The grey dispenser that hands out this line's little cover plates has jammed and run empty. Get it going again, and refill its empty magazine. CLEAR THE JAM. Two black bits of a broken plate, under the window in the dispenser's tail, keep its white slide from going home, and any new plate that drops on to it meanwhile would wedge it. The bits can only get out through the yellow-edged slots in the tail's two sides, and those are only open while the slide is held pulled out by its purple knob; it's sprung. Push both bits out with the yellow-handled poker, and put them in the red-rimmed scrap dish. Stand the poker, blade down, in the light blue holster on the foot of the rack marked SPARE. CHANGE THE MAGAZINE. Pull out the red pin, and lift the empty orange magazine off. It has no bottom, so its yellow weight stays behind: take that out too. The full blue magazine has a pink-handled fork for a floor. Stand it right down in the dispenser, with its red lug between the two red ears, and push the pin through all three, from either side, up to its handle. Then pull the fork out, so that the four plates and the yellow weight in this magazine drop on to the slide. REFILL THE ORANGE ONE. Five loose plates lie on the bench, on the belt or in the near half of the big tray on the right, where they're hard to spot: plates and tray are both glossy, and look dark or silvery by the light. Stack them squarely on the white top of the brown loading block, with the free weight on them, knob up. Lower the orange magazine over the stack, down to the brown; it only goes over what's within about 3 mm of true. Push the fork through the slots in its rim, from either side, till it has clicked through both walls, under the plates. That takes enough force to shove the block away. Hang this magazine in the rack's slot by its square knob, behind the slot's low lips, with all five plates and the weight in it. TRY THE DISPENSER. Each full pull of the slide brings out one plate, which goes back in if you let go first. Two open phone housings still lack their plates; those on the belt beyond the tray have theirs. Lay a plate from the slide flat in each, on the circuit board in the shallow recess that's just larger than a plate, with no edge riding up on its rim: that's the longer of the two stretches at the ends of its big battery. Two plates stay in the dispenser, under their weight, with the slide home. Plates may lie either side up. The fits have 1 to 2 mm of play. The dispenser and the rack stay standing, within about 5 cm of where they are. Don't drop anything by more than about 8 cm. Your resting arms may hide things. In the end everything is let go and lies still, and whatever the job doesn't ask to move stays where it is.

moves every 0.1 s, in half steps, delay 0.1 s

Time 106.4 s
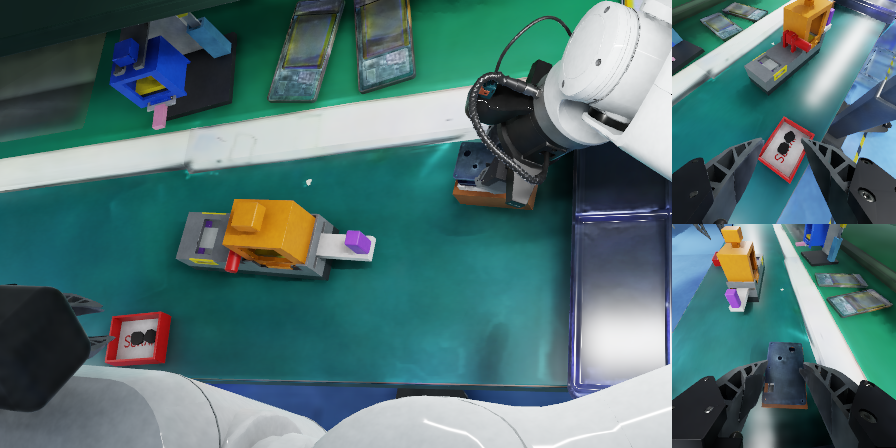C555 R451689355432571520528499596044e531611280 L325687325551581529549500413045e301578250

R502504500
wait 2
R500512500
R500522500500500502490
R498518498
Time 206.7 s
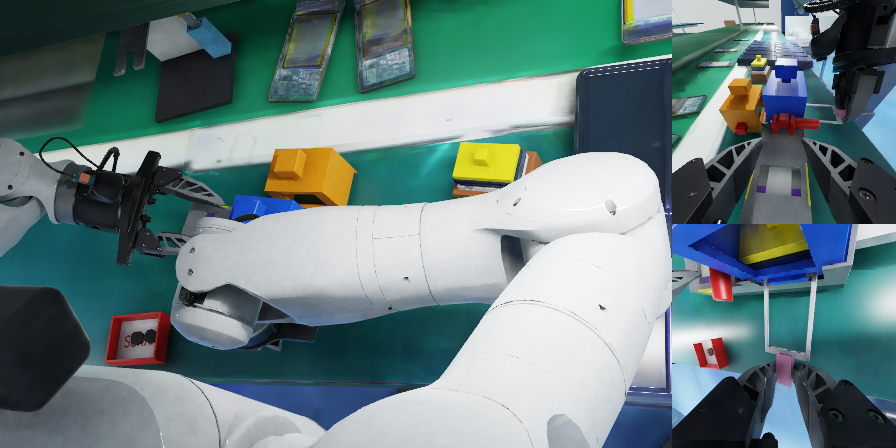C555 R376696316458590510586543473019e483640307 L367687351583553482478500402046e302611296

R492500479 L500488500
R493498487 L500492500
R495498492 L500496502
R495498490e499492508
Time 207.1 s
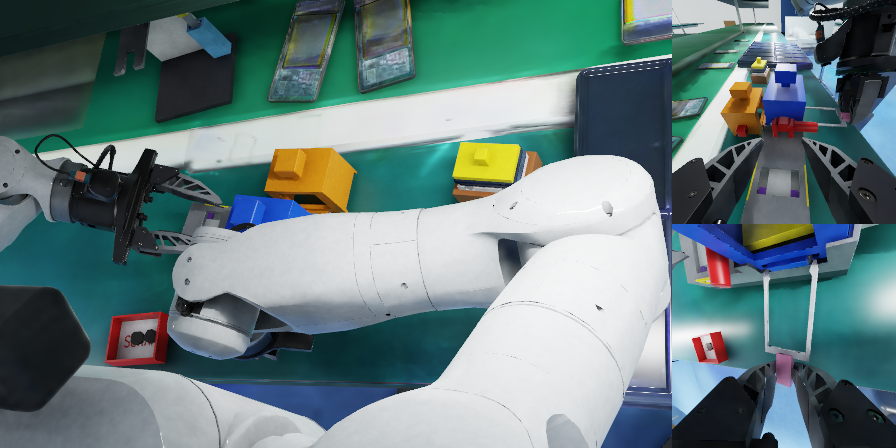C555 R375696314458590509586543474019e482640307 L366686351583553482478500402046e302610296

R495500488e497492508
R495498492
R495498490
R493498493
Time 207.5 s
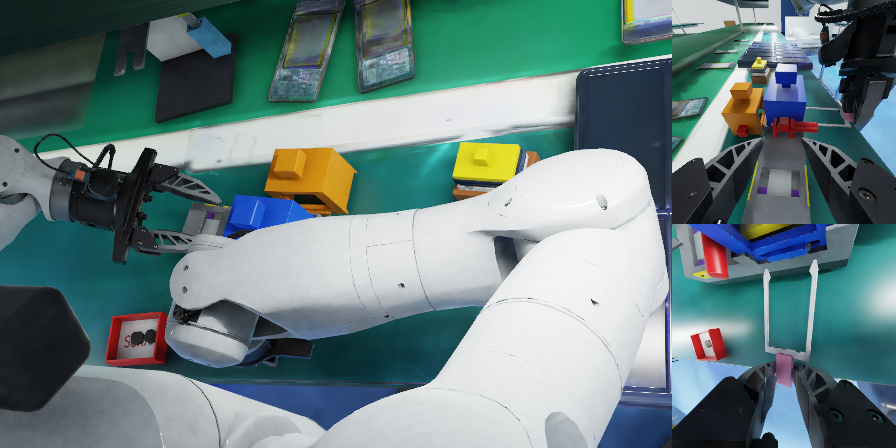C555 R375696312458590509586543474019e482639308 L366685352583553482478500402046e302610296

R495498494
R498498496
hold
hold
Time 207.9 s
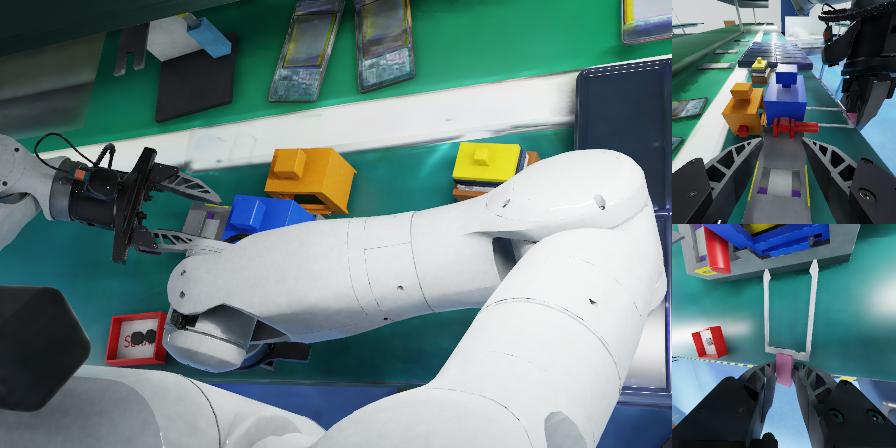C555 R374696311457590509586543474019e482639307 L367685352583553482478500402046e302610296

hold
R508496497e512504495
R534486493496500502490e540510478
R569472488493502507490e578514455
R601462485493504507490e606514432
R621458481e615506416
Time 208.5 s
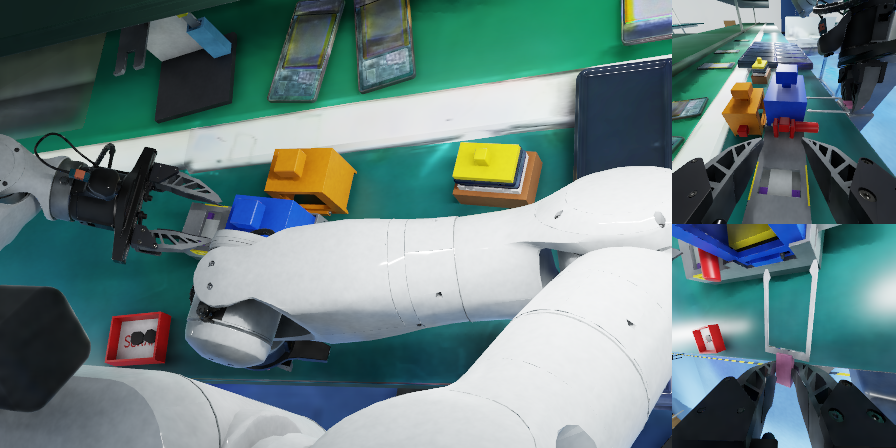C555 R384692309456589506585544473019e492641301 L366685352583553482478500402046e302610296

R627456481504502500490e612494408
R621460479508502495490e599484411
R600466477507500493490e576480425
R563478484506500495490e546484450
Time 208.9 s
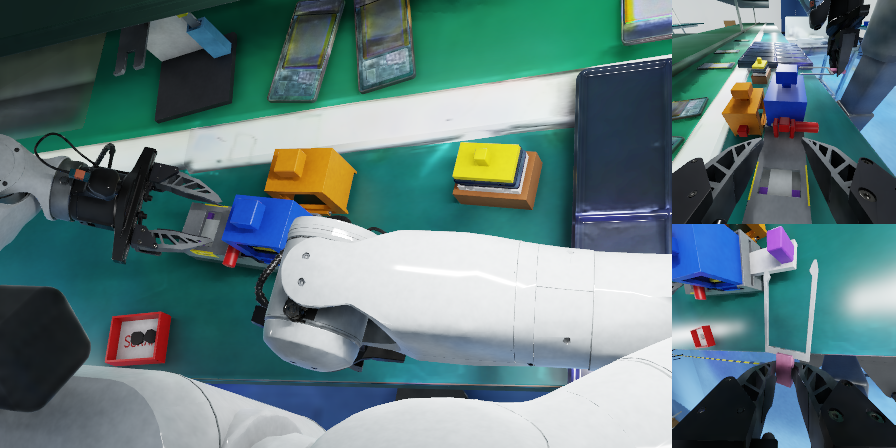C555 R408685304457590509586543473019e512640286 L366685352583553482478500402046e302610296

R526490494e520492478
R506498499
hold
hold
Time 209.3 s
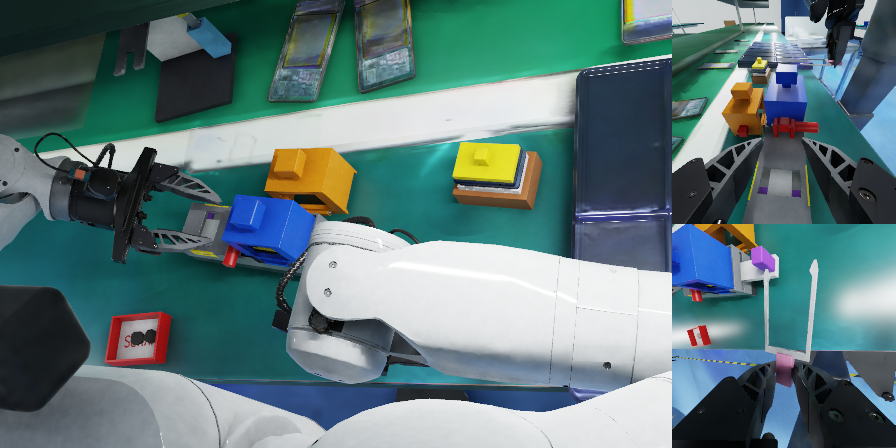C555 R414683303459591510587542474019e518637279 L366685352583553482478500402046e302610296

hold
R507506513e506496495
R532526539502500500490e520486480
R568550566502502498490e537474463
R601564577502504496490e548464450
R617562570499504494490e546458448
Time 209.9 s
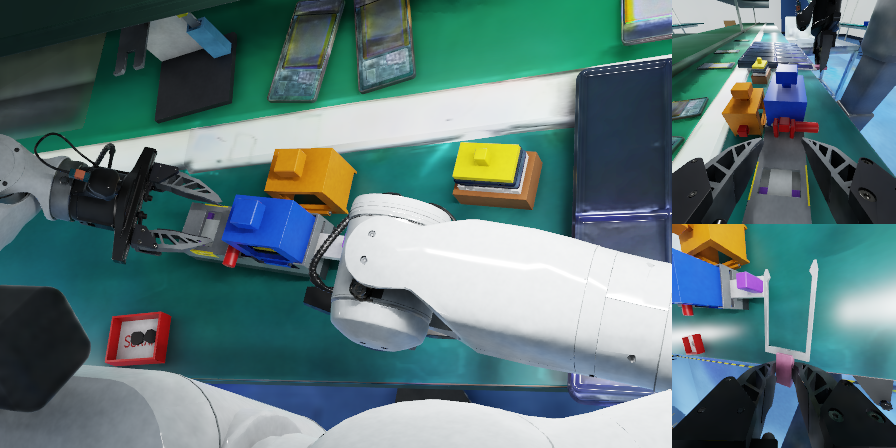C555 R422689312458590511587544476019e522634275 L366685352583553482478500402046e302610296

R611550550496504496490e538460454
R579532529e523472468
R539514513e511488485
R510504503
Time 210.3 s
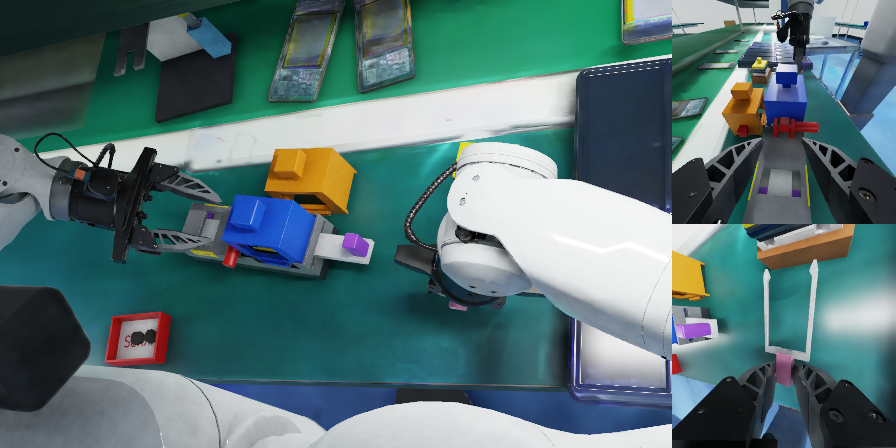C555 R440697320460591511587542474019e528628267 L366685352583553482478500402046e302610296

hold
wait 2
L519482510e502504504
L561440529497500494500e507514507
L594404538499500488500e509522509
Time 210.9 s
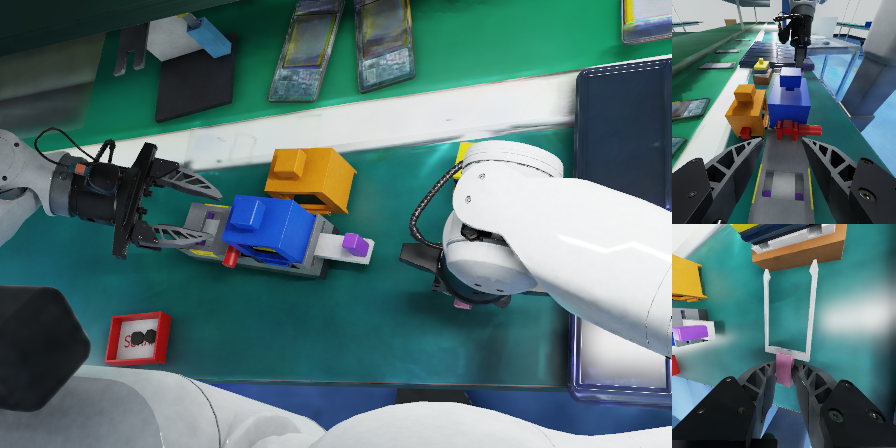C555 R440697320460591511587542474019e528628267 L369682354583553482479499402046e302611296

L579414529501498488500e508520505
L535456511e502510502
L508490499
hold
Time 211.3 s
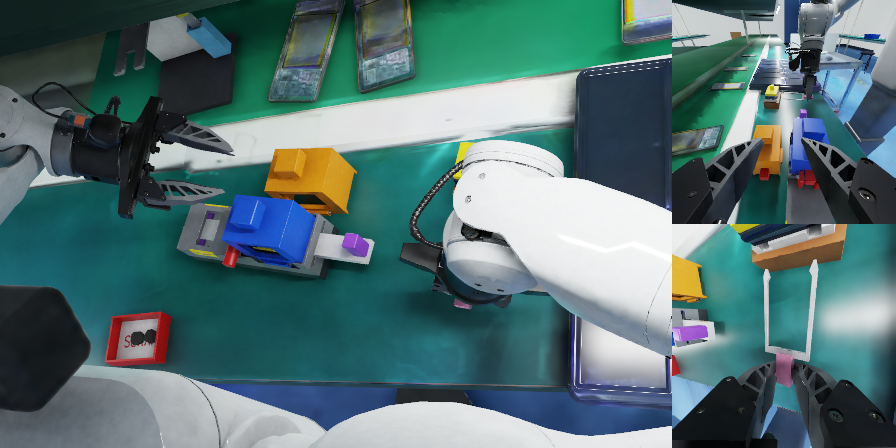C555 R440697321460591511587542474019e528628267 L381670358586548483480500402046e303614298

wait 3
L510506503e505506508
L531518513498500496500e514516523
L558530523497502492500e528526542
L571536528499502494500e535526553
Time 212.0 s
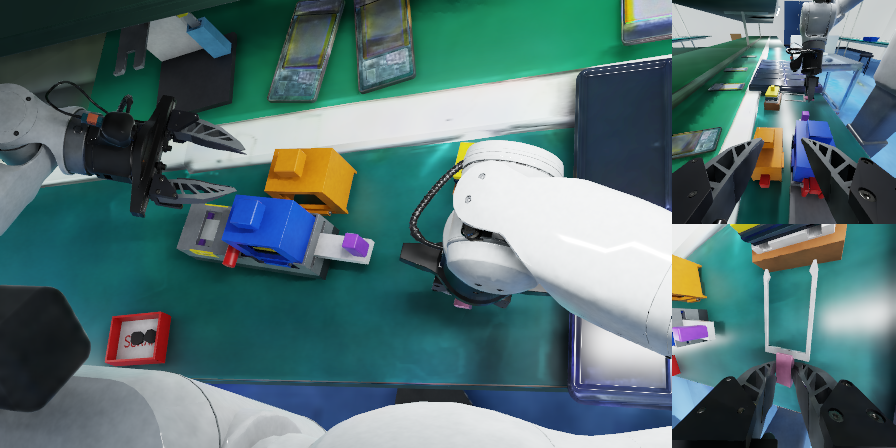C555 R440697321460591511587542474019e528628267 L387673360587545481479499402046e306616301

L566532524500504498500e535516551
L546520516e525508538
L519508510e512502517
L503502506
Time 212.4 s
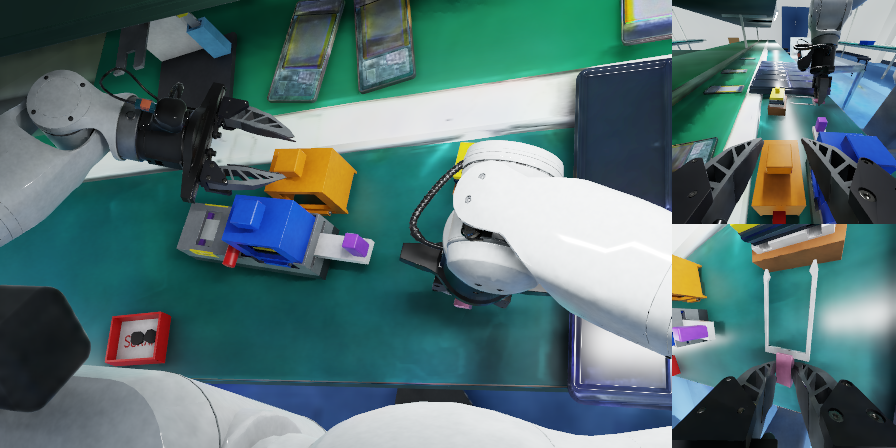C555 R440697321460591511587542474019e528628267 L397677363587544479478499403046e311619308

hold
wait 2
L498504502502500498491
L500510502502500498491
L500522500500500500495
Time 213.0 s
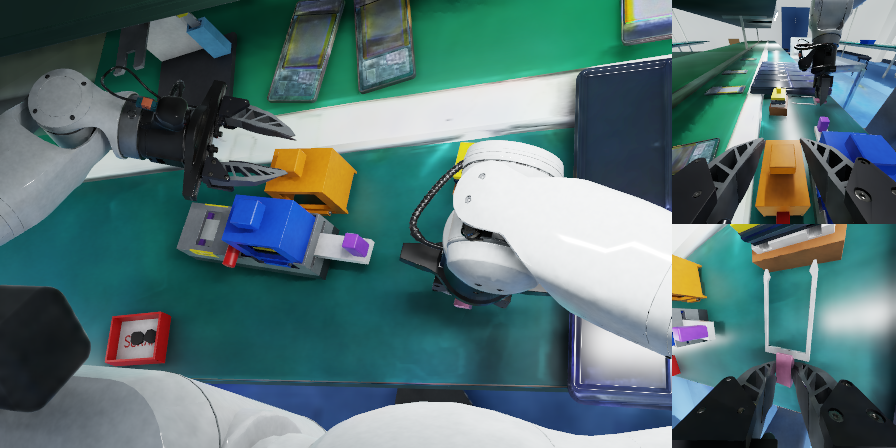C555 R440697321460591511587542474019e528628267 L397678364588544480478500403040e311620309

L500530498
L498534498
L498522498
L498510498
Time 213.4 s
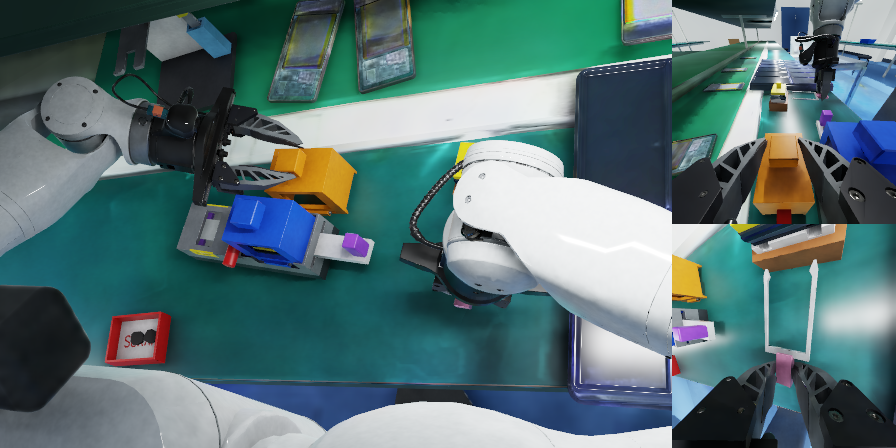C555 R440697321460591511587542474019e528628267 L397682364588543480477500403037e313622310

hold
L500502498500500500462
L500502498500500500462
L500500500500500500471
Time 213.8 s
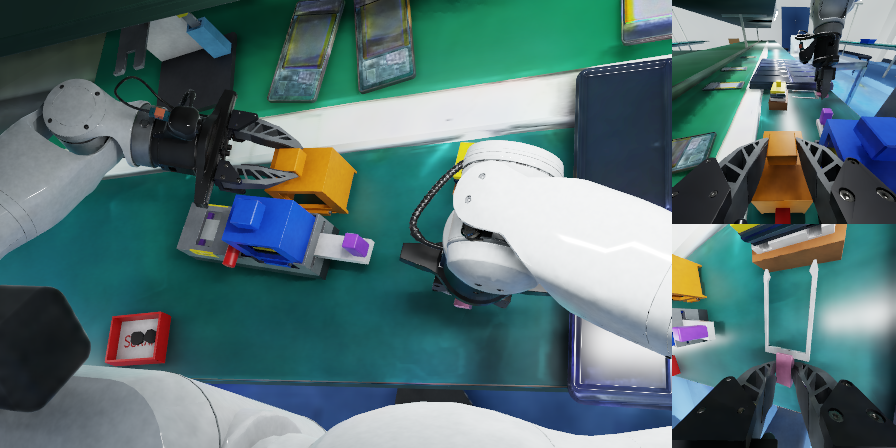C555 R440697321460591511587542474019e528628267 L397683364588544480478500403030e313622310

L500500500500500500470
L500500500500500500470
L500488500
L500476500
L500466502
L502462504
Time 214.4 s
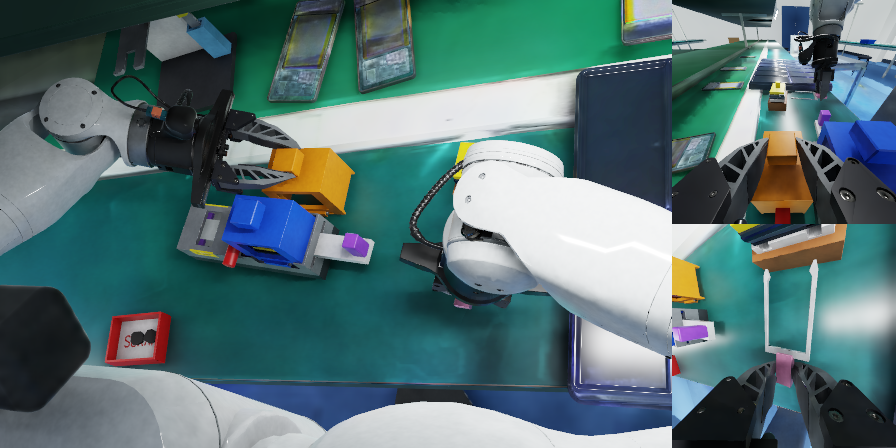C555 R440697321460591511587542474019e528628267 L397681364588544480478500403030e312621309

L502464504
L502464504
L500462504
L502462504
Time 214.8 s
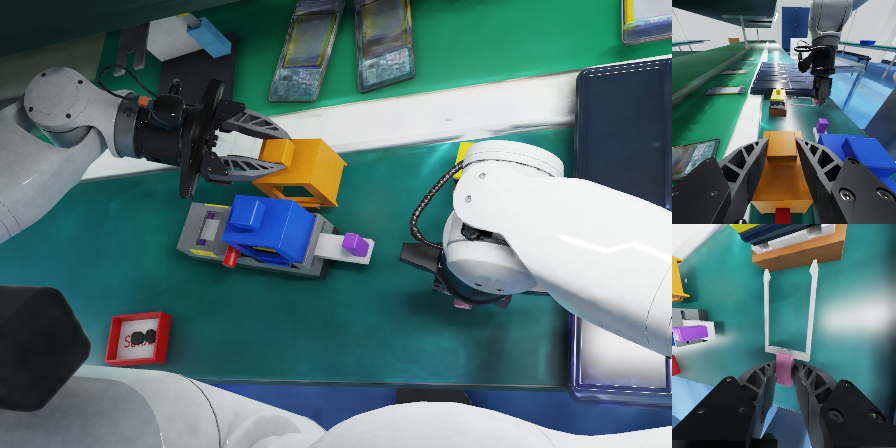C555 R440697321460591511587542474019e528628267 L397674364588544480478500403030e310618308

L502462504
L502462504
L500462504
L502464504
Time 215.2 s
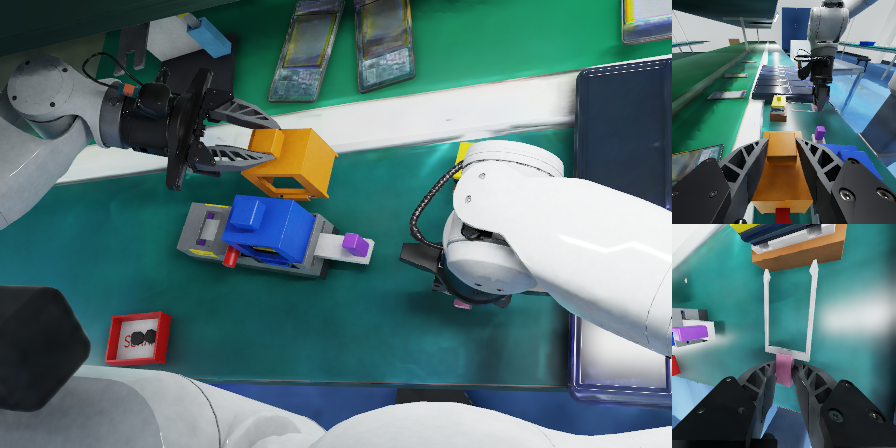C555 R440697321460591511587542474019e528628267 L397669364588544480478500403030e309616308

L502464504
L502462504
L500462504
L500472502
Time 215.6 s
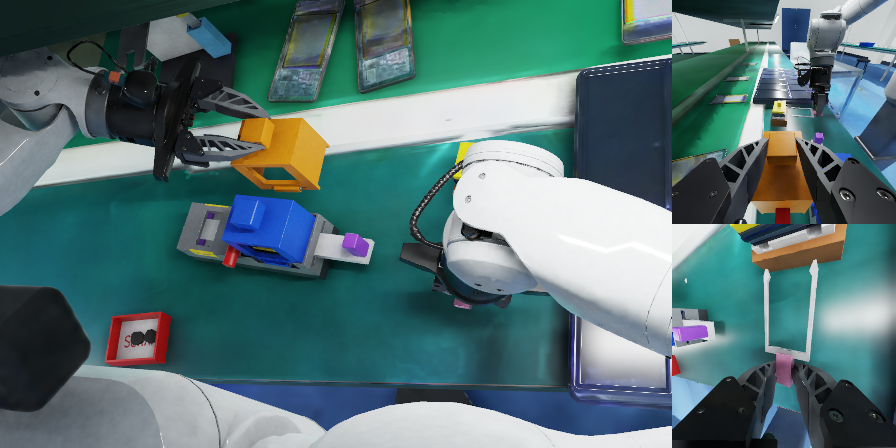C555 R440697321460591511587542474019e528628267 L397663364588544480478500403030e308614308

L500484502e496486502
L502492502
L502496502
L502494502
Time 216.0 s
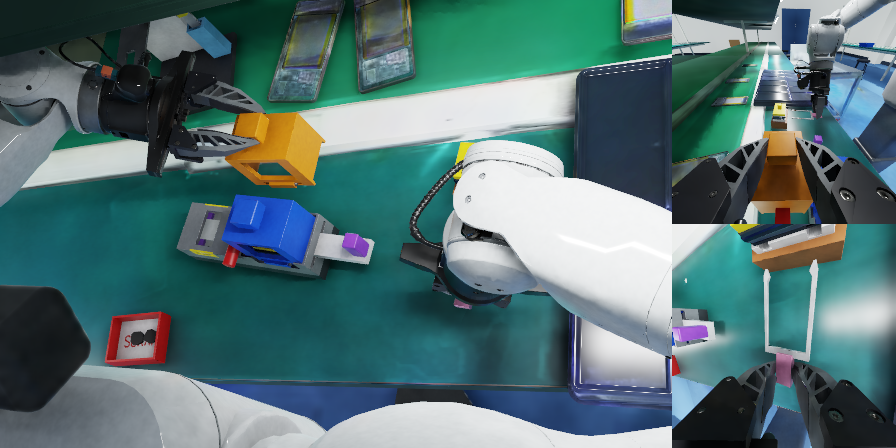C555 R440697321460591511587542474019e528628267 L397661364588544480478500403030e308613308

L500494502
L500496500
hold
hold
